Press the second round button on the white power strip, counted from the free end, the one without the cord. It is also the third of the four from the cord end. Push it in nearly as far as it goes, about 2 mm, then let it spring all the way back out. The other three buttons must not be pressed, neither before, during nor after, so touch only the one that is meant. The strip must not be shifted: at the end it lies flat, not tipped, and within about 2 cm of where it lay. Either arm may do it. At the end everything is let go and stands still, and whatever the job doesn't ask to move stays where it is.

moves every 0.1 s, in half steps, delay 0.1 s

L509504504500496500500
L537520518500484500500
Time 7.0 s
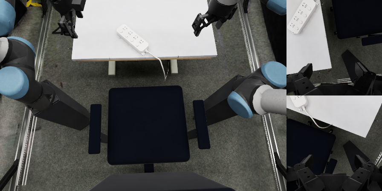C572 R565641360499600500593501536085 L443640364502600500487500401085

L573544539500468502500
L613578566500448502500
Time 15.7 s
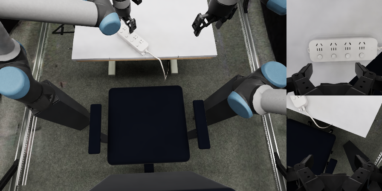C572 R565641360499600500593501536085 L482690403500600501570500429085

hold
hold
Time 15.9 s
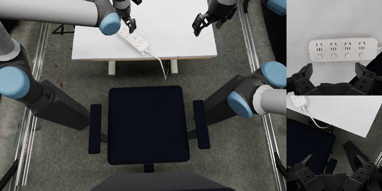C572 R565641360499600500593501536085 L482690403500600501570500429085

hold
hold
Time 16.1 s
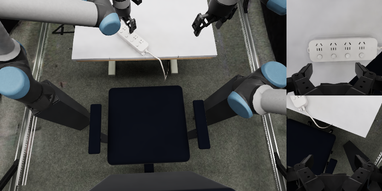C572 R565641360499600500593501536085 L483690403500600501570500429085

done
